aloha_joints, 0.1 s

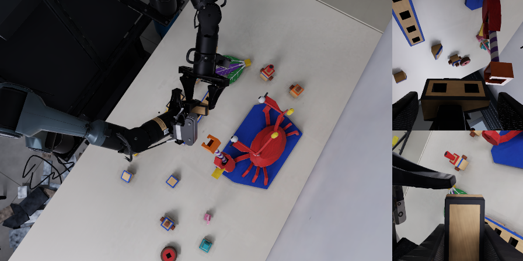R joints 27 99 -56 84 41 -55, 325 -2 190, 26 81 -53, 40 -59 -70, 31. L joints -27 88 -56 -69 33 -54, 325 24 201, 36 -72 -60, 88 4 47, 78. Camera 453 -195 964, -12 18 -98, 84 55 0
[-0.476, 1.529, -0.983, -1.212, 0.577, -0.935, 0.78, 0.478, 1.729, -0.978, 1.470, 0.709, -0.957, 0.31]

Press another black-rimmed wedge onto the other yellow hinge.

[-0.398, 1.419, -0.974, -1.140, 0.699, -1.014, 0.79, 0.478, 1.729, -0.978, 1.469, 0.709, -0.957, 0.00]
